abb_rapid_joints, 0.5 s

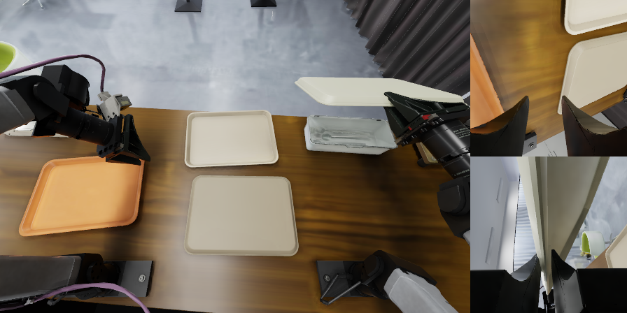R joints -23 54 28 24 -36 90, 330 -312 274, 98 22 -3, -3 1 -100, 10. L joints 5 92 67 -57 30 -3, 278 247 111, 17 -49 -85, 6 -86 51, 35. Camera 56 2 552, 46 0 -89, 0 -100 0
T_ROB_R: MoveAbsJ [-23.3,54.2,28.3,23.9,-35.8,90.1], vmax, fine, tool0;
T_ROB_R: g_MoveTo 10.2;
T_ROB_L: MoveAbsJ [4.8,92.0,66.6,-56.6,30.3,-3.2], vmax, fine, tool0;
T_ROB_L: g_MoveTo 34.6;

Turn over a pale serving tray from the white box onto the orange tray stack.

T_ROB_R: MoveAbsJ [-23.3,54.2,28.3,23.8,-35.8,90.1], vmax, fine, tool0;
T_ROB_R: g_MoveTo 0.0;
T_ROB_L: MoveAbsJ [15.1,89.2,60.3,-62.8,41.0,12.6], vmax, fine, tool0;
T_ROB_L: g_MoveTo 35.9;
